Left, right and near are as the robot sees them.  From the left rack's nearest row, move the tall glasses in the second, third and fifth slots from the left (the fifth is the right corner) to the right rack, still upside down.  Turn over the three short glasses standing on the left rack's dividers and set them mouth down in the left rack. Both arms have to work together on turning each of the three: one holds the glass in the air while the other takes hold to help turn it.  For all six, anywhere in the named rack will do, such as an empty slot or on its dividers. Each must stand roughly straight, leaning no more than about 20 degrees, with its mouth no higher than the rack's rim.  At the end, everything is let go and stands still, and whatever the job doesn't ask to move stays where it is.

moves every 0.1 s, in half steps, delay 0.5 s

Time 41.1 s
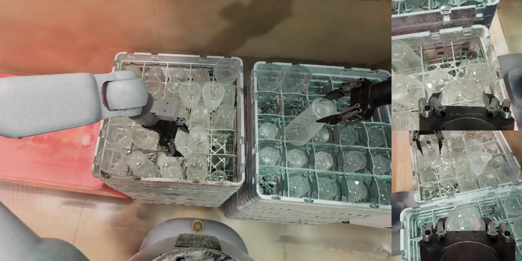C568 R584645323453587516532500595059e627572223 L493687312541591490477500403074e396572281

R578526536500512500490
R539540518
R514548507
R498540502e499502504
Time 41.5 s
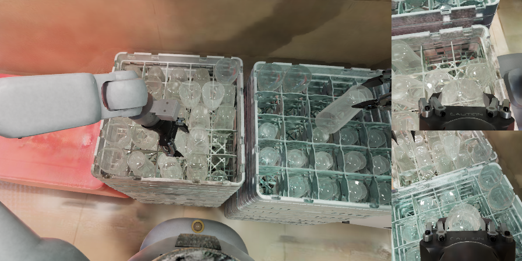C568 R610647333455587521543500590059e626572230 L493687312541591490477500403074e396572281

R498530498e497496505
R500514500
hold
hold
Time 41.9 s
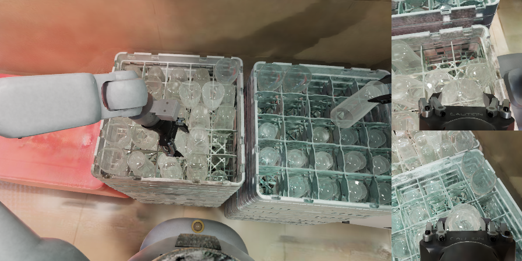C568 R620655338456587524548500588059e626575236 L493687312541591490477500403074e396572281

R498498502
R498498502
hold
hold
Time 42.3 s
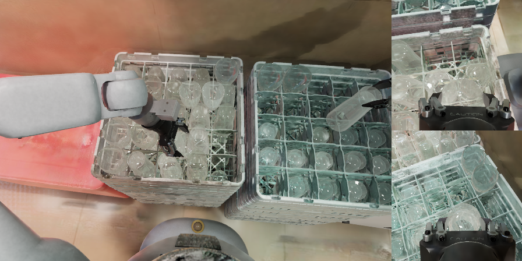C568 R620659337456587523548501588059e626575237 L493687312541591490477500403074e396571281

R500498500502500500517 L500476500
R500498500502500500517 L500450500
R500498500500500500514 L500416502
R502504498498500500505 L500396500
R512474491 L506384507493492487490
R525442484 L506382511485484479490
R500440455e500474443 L504428520476474464490
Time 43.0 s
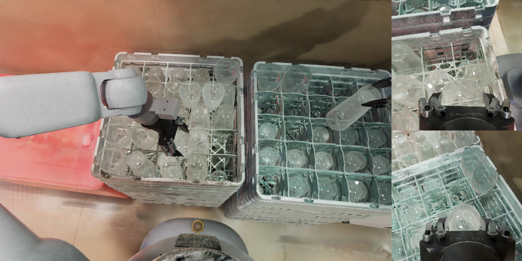C568 R620658338456586525548499588070e626575237 L493681312541591490477500403074e395569278

R468458421e509480400 L511470522467468454490
R419486411496500511500 L505500521461464451490e446574489
R391502424495500524500 L507500521463464451490e452572486
R373516452491502541500 L504502520463464453490
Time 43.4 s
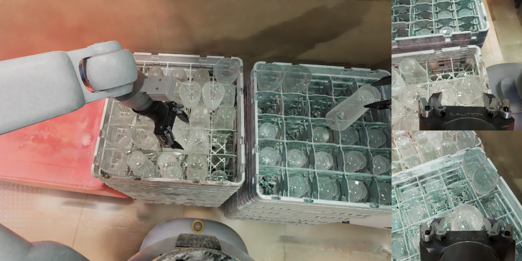C568 R621652337455586524547501588074e626574233 L494659311548587486482495402074e389568270

R367516480488506556500 L504502518461464453490
R369522492487508560500 L506500519463464451490
R370524496485508563500 L506502519463466451490
R370524496483508563500 L507502513461466453490
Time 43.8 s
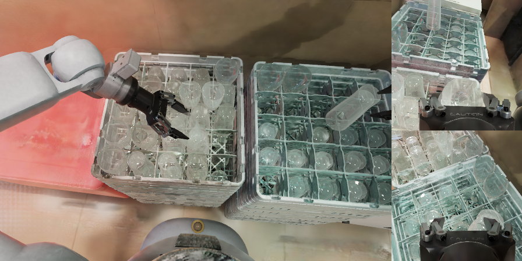C568 R609647321450583523549505587074e628575220 L497654315579559483500473404074e379580266

R372528493483508561500 L506500511461466453490
R369526492485506561500 L506500511463468451490
R367528490483506563500 L508500510463468451490
R369532490483506561500 L510500508469474460490
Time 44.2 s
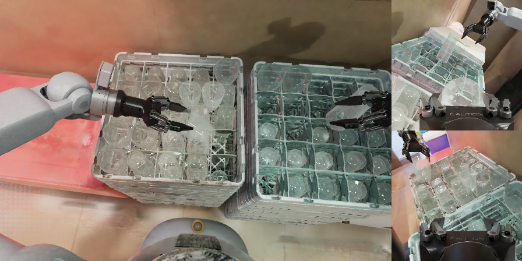C568 R580648320419555522545533583074e633586218 L499653320597523496509445417074e372594264

R368534488482504559500e484544606 L511498502474480467490
R389530488483502551500e483556598 L506496499488490482490e501528506
R407526488485502542500 L505498493e497514497
R451516490493502522500 L500494500
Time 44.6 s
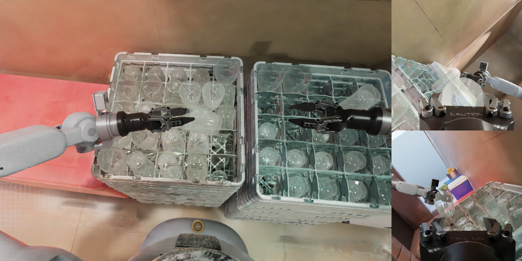C568 R553649322404514525528558576074e634595227 L500653324597489521504422438074e371605265

R483510487497498505500
R502502498
hold
hold
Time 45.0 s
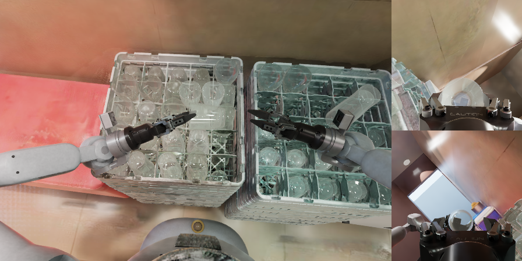C568 R533653322406483529509571570074e632601243 L501653325593478531498415447074e372611268

R502502498
R502502498
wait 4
R476498501
R452498504
R441494503
R445496502
R453498500e492512518
R459500499e493514516
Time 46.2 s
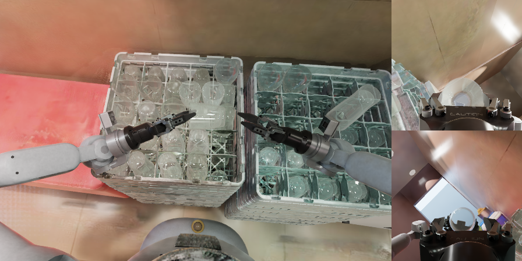C568 R527654321407478530505573568074e630604250 L501653325593478531497415447074e372611267

R477500499498500502460
R489498498498498502460
R498500498500500500460
R498500500500500500460
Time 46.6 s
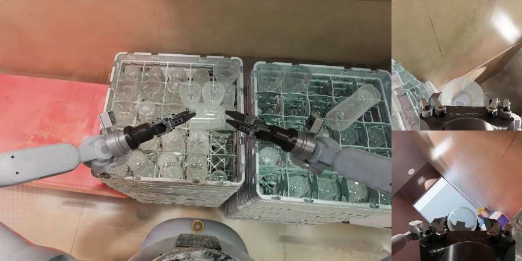C568 R516654322407478530505573568074e628605254 L501653325593478531497415447074e372611267

R498500500500500500460
R498500500500500500460
L502500498500500500521
L502500498500500500521
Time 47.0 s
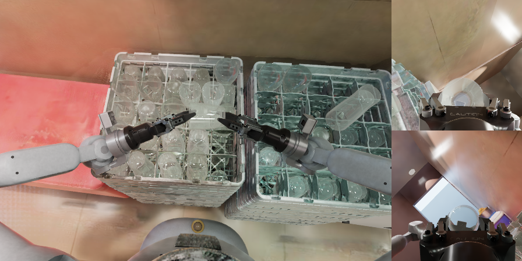C568 R514654322407478529504573568057e627606256 L501653325593478531497415447074e372611267

L500500500500500500518
L498504502500500500506
R522498499502500498490 L462506504
R545500498501498496490 L428508508
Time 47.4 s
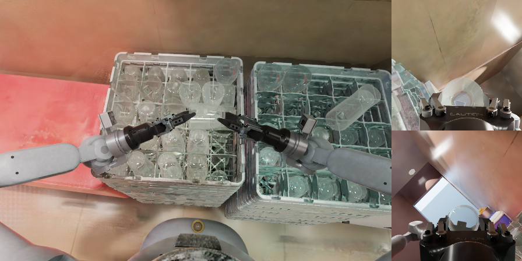C568 R514654322407478529504573568057e627606256 L501653325593478531497415447075e372611267

R539500502508494480490 L425518533511508524500
R519502502513488466490 L447524547526520545500
R509494504521480454490 L469520564536524553500
R509498502524476441490 L488526564535526558500
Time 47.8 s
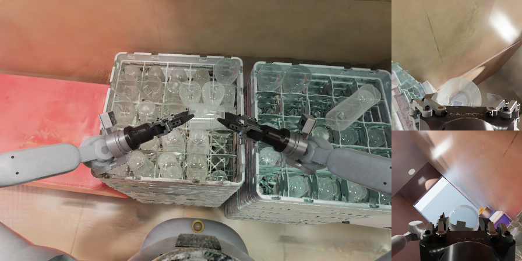C568 R514654321407478529504573568057e627605255 L499651323593476528495416446094e371610265

R508492507526476439490e490430482 L498522564537528557500
R505490505526474439490e482430492 L496522564537528555500
R505492505526472439490 L497522562537530555500
R506490507527472437490 L497518562537530557500
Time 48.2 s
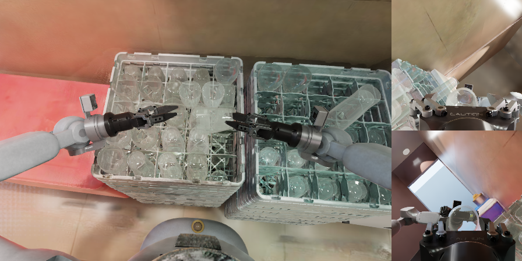C568 R520656320402499518513565574057e628597250 L488655329599498513507425434094e370604262

R506492507527474437490 L497516562537528557500e567442555
R505494503525474437490 L497518562537528555500e573444552
R504496499525472437490 L499516560536530553500
R504496501525472437490e423416513 L499516560537530555500
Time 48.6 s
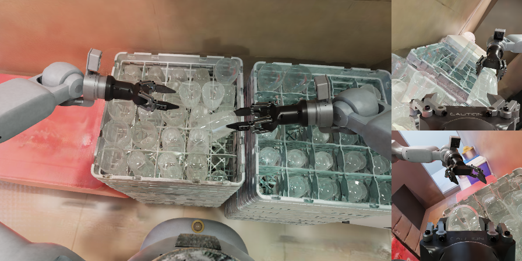C568 R521658320410543502522543588057e624581249 L489660340592539494515452414094e379593273

R502518500521476446490e426436518 L497516552531524546500
R500540498517480457490 L497514542525520538500
R503576495507488476490 L491508526513510522500
R499594496503496493490 L496502511503502505500
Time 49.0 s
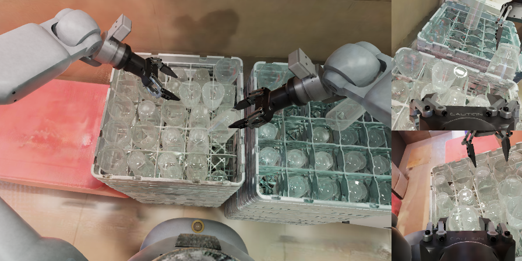C568 R524658321440580498517516597057e612563252 L489664351566575491506482402094e394580284

R503598495 L493502508
R500588492 L495502507
R501550496 L495502505
R501516496 L495502505
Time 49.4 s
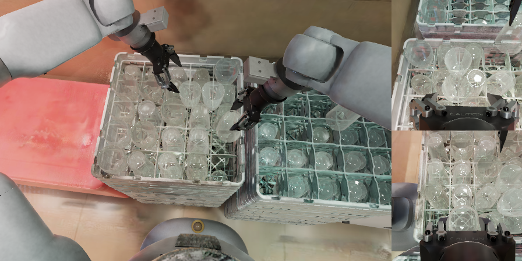C568 R524664321466594502507500600057e600554257 L490666358544590496494499400094e408571289

L495502505
L495502505
L495502505
L495502505
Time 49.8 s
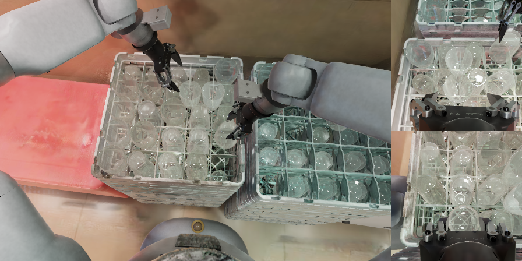C568 R525683320468595502506500600057e598559265 L490666358543590497493500400094e409570290

L497500505
hold
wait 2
R500512502
R499524504
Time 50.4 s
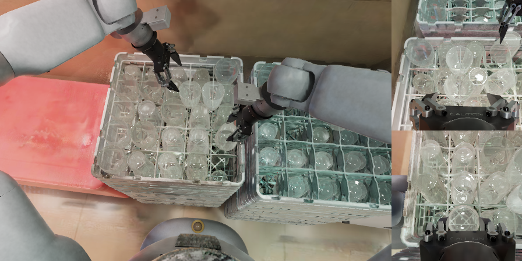C568 R525683320468595502506500600057e598559266 L489666359542590497493500400094e409570290

R500532500
R502534498
R502538498
R502544498
R502562498
R503578495
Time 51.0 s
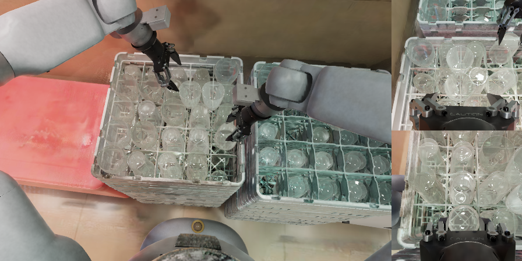C568 R524686321467595503506499600057e598561267 L489666359542590497493500400094e409570290

R503572495
R503558495
R502544498e504534520
R503536495e507530515
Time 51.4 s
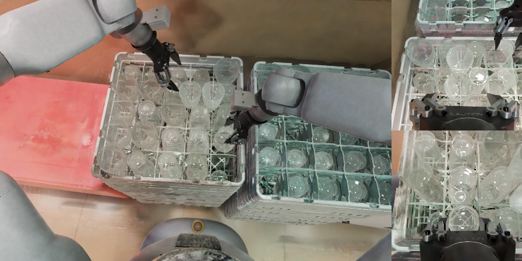C568 R524695322467594503506499600057e597565272 L489666359542590497493500400094e409570290

R500518498
R500506500
hold
hold
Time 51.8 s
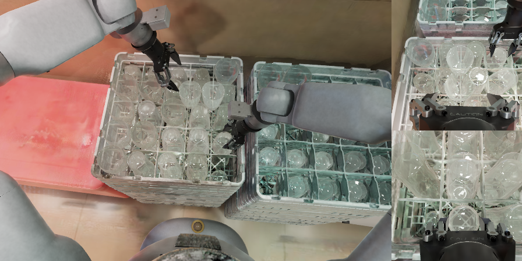C568 R524708321468595502505499600057e596572277 L489666359542590497493500400094e409570290

R502500498498500500514
R502500498498500500508
R500500500500500500506
hold
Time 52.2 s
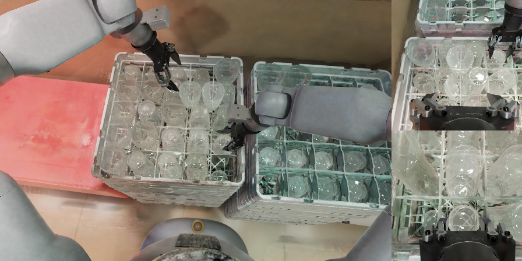C568 R524710321468595502506499600057e597574279 L489666359542590497493500400094e409570290

R502474498
R502446498
R500408500
R500388498
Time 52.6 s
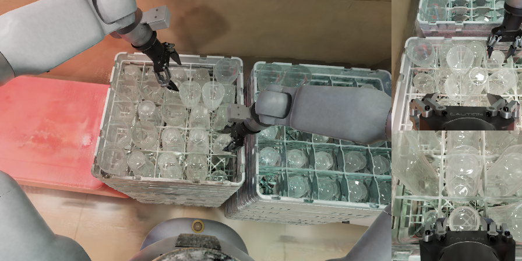C568 R524710321468595502506500600064e597574278 L489666359542590497494500400094e409570290

R482378492501500504511e518448441
R465380479501502506511e514452442
R424424453503502512508
R395470433501502516500
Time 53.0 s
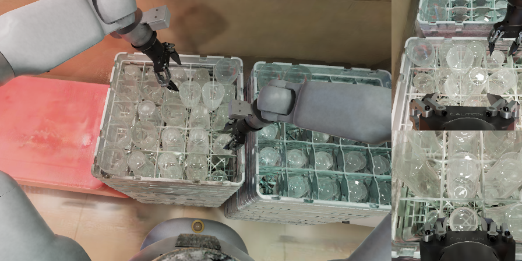C568 R525699321468595501505500600064e598569273 L489666359542590497494500400094e409570290

R387502414498500517500
R385508417500500516500e473498524
R404510425499500513500e465494526
R422510435498498509500
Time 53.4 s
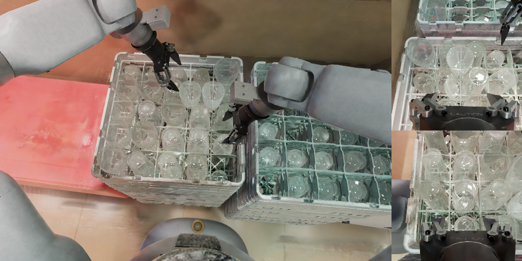C568 R516677318463593505508498600074e600560265 L489666359542590497494500400094e409570290

R459506464
R490504482
R501502496
R502502498
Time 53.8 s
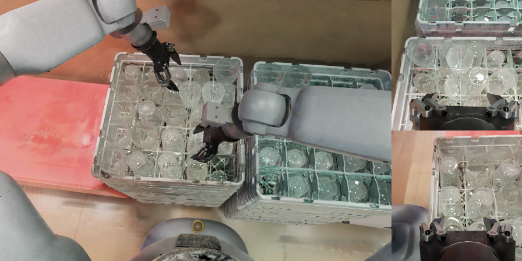C568 R493677304452588506510499600074e597560267 L489666359542590497494500400094e409570290

R502502498
hold
R502502498
R502502498
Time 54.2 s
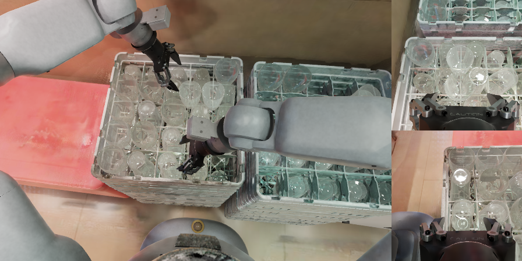C568 R487677300450587505509500600074e593561272 L489666359542590497494500400094e410571291

hold
R486528501 L513528501
R472556502 L525556503
R465568499 L534570497
R464568502 L536566498
R470554503 L531552499
R476540501 L522538499
R480534504 L520530500
R480534502e490540527 L522532497
R488520503500500500460e502532518 L516520497500500500460
